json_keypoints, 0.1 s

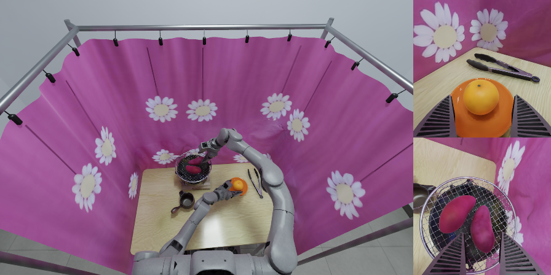R 668 44 265, 16 44 -88, 93 22 28, 62. L 548 -208 68, 53 -66 -53, -78 -62 -1, 106. Camera -65 32 1307, 66 -2 -75, -1 -100 2
{"right": {"points": [648.5, -9.2, 370.6, 629.4, 34.4, 253.0, 706.3, 52.8, 276.2]}, "left": {"points": [484.3, -129.4, 131.8, 498.9, -247.4, 66.8, 597.3, -169.1, 68.4]}}

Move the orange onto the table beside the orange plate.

{"right": {"points": [648.6, -9.1, 370.5, 628.4, 34.2, 252.6, 707.6, 53.2, 276.5]}, "left": {"points": [489.2, -113.3, 141.3, 494.2, -228.9, 70.1, 598.5, -155.8, 72.8]}}
